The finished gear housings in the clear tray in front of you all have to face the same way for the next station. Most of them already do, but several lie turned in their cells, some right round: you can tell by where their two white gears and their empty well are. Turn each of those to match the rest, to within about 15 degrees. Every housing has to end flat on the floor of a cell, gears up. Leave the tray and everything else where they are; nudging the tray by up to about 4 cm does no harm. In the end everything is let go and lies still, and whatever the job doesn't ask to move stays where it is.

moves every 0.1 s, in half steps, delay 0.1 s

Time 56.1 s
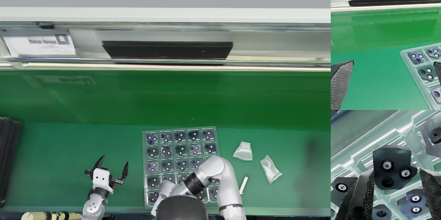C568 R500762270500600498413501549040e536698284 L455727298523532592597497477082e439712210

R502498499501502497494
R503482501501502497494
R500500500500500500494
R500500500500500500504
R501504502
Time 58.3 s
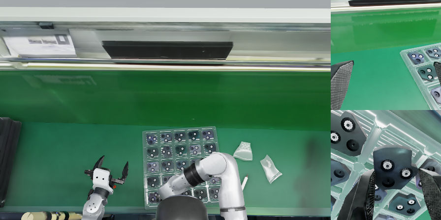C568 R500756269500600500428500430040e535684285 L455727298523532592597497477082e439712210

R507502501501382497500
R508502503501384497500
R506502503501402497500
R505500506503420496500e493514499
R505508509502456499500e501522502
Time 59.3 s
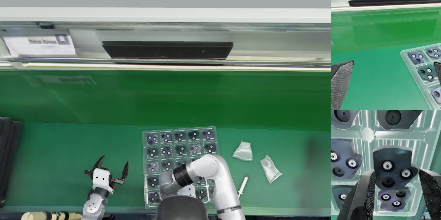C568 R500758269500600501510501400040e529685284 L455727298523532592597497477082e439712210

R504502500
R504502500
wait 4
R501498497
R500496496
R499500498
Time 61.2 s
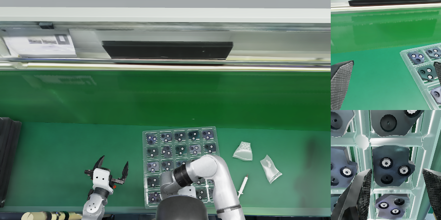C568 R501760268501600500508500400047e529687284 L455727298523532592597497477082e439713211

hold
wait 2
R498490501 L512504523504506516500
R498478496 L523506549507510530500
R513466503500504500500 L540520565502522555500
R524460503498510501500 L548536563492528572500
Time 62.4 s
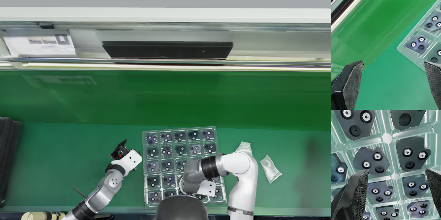C568 R522750278500600502478502402063e554679281 L471734309529560575558551437054e428702242

R626478534496538497519 L537572406443552550484
R625480537497540499510e603500429 L528578384436554546491
R625480541499540498500e586504426 L524576373436556542500
R624480548501540497500 L519574362434554534500
R625478555504540498500 L519574349432552529500
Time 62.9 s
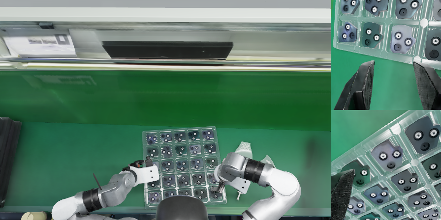C568 R550747285500600499447500415081e576678268 L481744290529589535509534406038e430694256

R607482546502536499500 L513574347431540520500
R586486536502528499500 L503562366440530515500
R549492522499516498500 L495552412462514509500
R524496512502508499500 L500540462486508503500
R505496504 L499526494
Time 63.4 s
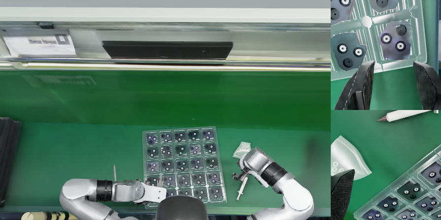C568 R567744292502600499432501427081e582677261 L483756266524597495486498401038e435688266

R497496504 L500512509
L498502510
L498500505
L498500505
L498500505
L498500505
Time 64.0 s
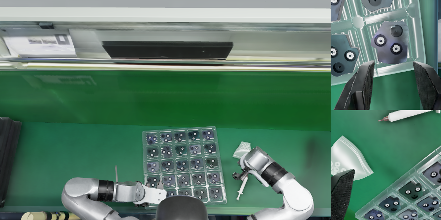C568 R567744292501600500432501427081e582677261 L483758267524597496486499401038e435690267

L500500504
hold
hold
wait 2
L502502499
L504504498
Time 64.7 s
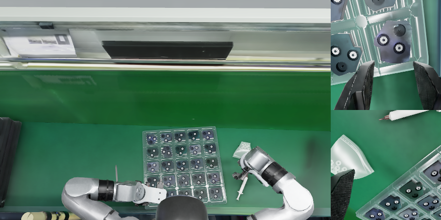C568 R567744292501600500432501427081e582677261 L483758268524597497486500401038e436690267

L504508498
L500510496
L499512498
L499512498
L500512500
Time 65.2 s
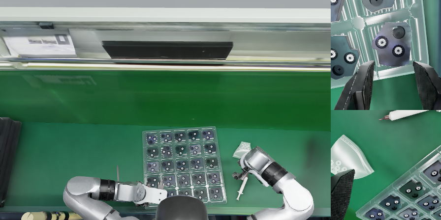C568 R567744292501600500432501427081e582677261 L483760267523597497486500401038e436692268

L502510499
L502506499
Le505494506
Le503494505
L500502496
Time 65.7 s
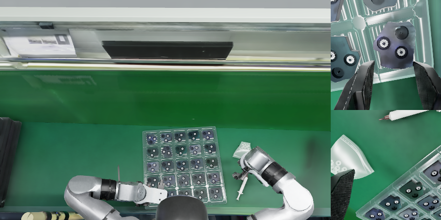C568 R567744292501600500432501427081e582677261 L484761268523597498485501401038e437692268

L500502496
hold
hold
hold
hold
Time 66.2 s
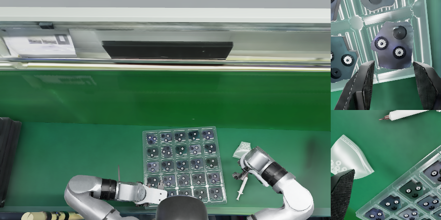C568 R567744292501600500432501427081e582677261 L484761267523597497486501401038e437692269

hold
hold
hold
L499502498498500501488
L500502500498500501488
L500500500500500500493
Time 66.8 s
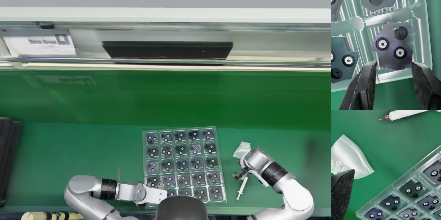C568 R567744292501600500432501427081e582677261 L484761267524597497486500401032e437691269

L498500501500500500494
L498482501500500500494
L498466501500500500494
L501468502500522500504
L502480504500546500500
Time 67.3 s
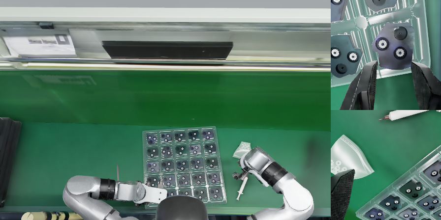C568 R567744292501600500432501427081e582677261 L483757267523597495484499401032e437689269

L504492512502580499500
L503498514502602499500
L502502517503616501500
L502502512503622501500
L503502510501622502500
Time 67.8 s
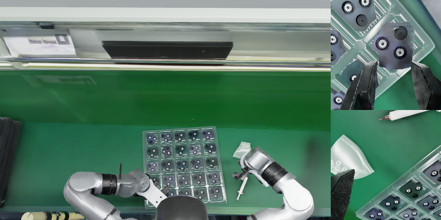C568 R567744292501600500432501427081e582677261 L485756269516597480422500437032e441686272

L506500511503620501500
L507500510503618501500
L507500510503618501500
L511500508502618499500e557520536
L513498507502618499500e559522532
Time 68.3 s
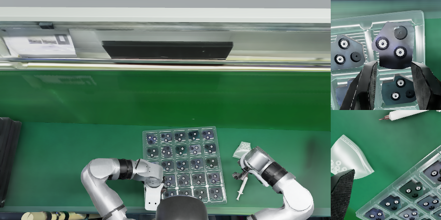C568 R567744292501600500432501427081e582677261 L487757269494596474403500523032e453687281

L515496508503616496500
L515494508504618495500
L513496504504616498500
L513498500503618496500
L512498501503598496500
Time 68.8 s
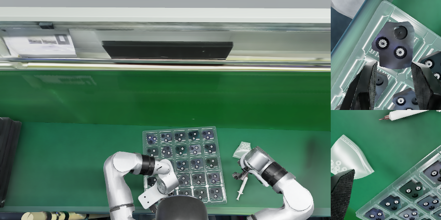C568 R567744292501600500432501427081e582677261 L489757269477596488458501591032e466691286

L508498503503580496500
L507504501503544496500
L507512501501520497500e506524499
L505510502e497520499
L507504505
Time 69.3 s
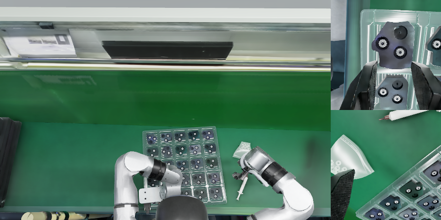C568 R567744292501600500432501427082e582677261 L489759268474597495491502600032e472693287

L508498507
L507498505
L508498503
L508498503
L505498502
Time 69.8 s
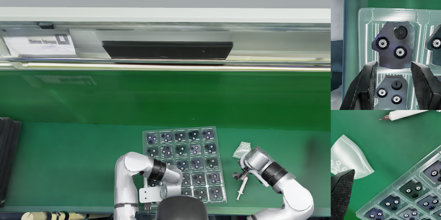C568 R567744292501600500432501427082e582677261 L490759269475597496491501600032e472694287

L503498501
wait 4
L498500496
L498502496
L498504496
L497510499
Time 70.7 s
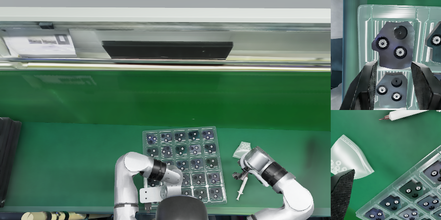C568 R567744292501600500432501427082e582677261 L490759269476597497491501600032e472695287

L497514499
L498514501
L498512501
L496510500501502502514
L496506500501500502506
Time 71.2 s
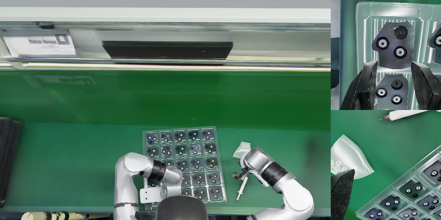C568 R567744292501600500432501427082e582677261 L491761269477597497490501600036e472696287

L495504498
L496504500
L496504500
L496504500
L497502499
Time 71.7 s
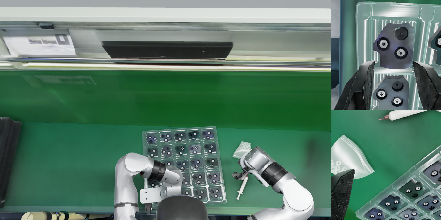C568 R567744292501600500432501427082e582677261 L490761268476597497490501600038e472697287

hold
hold
hold
hold
L501486497
L500470496
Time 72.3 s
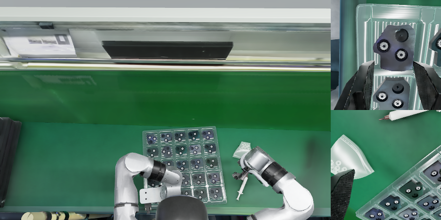C568 R567744292501600500432501427082e582677261 L490761269476597497491500600038e472696287

L509464500498490496500
L521468505497478495500
L556480525501444484508
L585488542505416475508
L603496555510398472505
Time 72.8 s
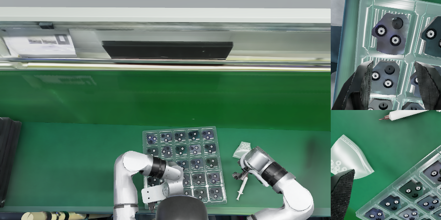C568 R567744292501600500432501427082e582677261 L496756272482598495466499594045e472692287

L607500559515394472500
L592502552513408477500
L577500544513424482500
L548506527508456489500
L527514513505478493500e504524498
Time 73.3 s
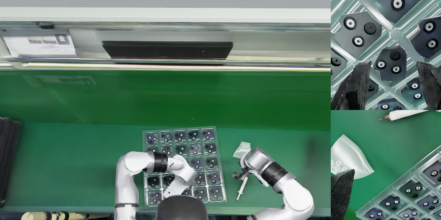C568 R567744292501600500432501427082e582677261 L513758281498600499419499558046e474694287

L511510508502492495500e497520499
L509500509503498494500
L511492508
L508492507
L509494504
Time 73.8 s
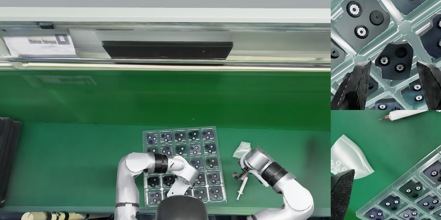C568 R567744292501600500432501427082e582677261 L513760282499600499417500555046e474696287

L509494504
L506494503
L504496503
hold
hold
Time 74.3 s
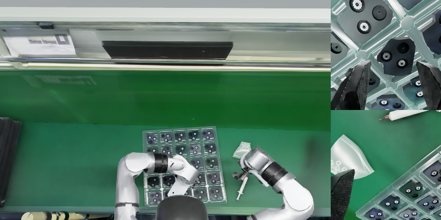C568 R567744292501600500432501427082e582677261 L514759282500600499417501555046e474696287

hold
L499502503
L499506503
L498510501
L499512498
L498514496
L498514496
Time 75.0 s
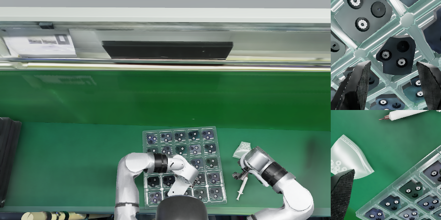C568 R567744292501600500432501427082e582677261 L515760283501600500416501555046e474697287

L496512497
L496508497
L496506497
L497506495
L497506495
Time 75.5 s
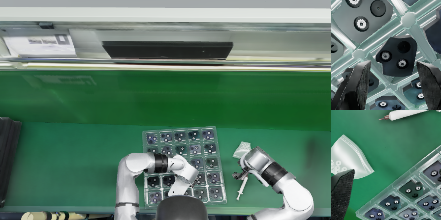C568 R567744292501600500432501427082e582677261 L515761283501600500416501555046e474697287

L498504496
hold
hold
hold
hold
L500500500500500500487
